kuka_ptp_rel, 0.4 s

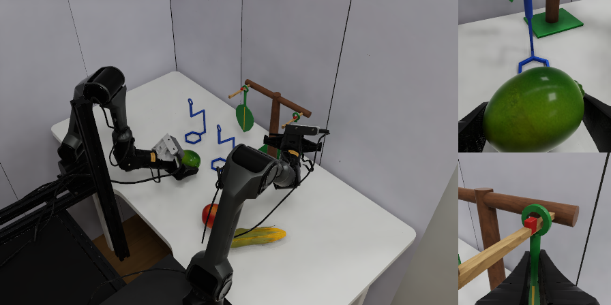R joints 10 114 -59 -32 -52 18, 502 -120 226, 82 58 -5, 58 -82 0, 8. L joints -59 113 -17 -44 -63 0, 275 119 69, 85 -21 -48, -25 -97 -1, 88. Camera -341 -748 1080, 50 54 -68, 74 -68 0

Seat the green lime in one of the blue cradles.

R: PTP_REL {A1 0.22, A2 -1.44, A3 3.18, A4 0.93, A5 -1.40, A6 -1.27}
R: GRIP(0.0)
L: PTP_REL {A1 8.55, A2 4.29, A3 -9.13, A4 6.90, A5 3.77, A6 3.18}
L: GRIP(55.4)
